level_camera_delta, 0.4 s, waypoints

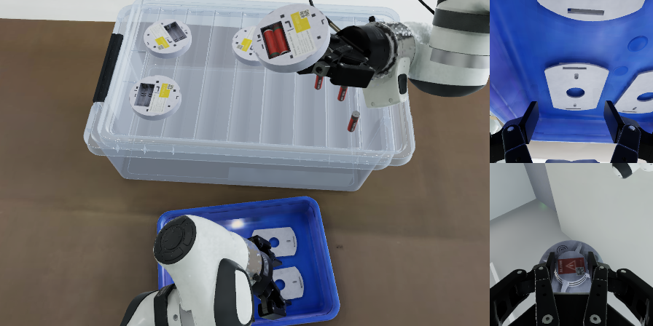R 60 457 425, -77 -44 -46, 57 -12 -82, 45. L 62 882 240, 47 88 7, -17 2 98, 76. Camera 910, -1 87 50, 100 1 0

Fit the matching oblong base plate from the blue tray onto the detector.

R500500500501500499460 L501516506502501501501
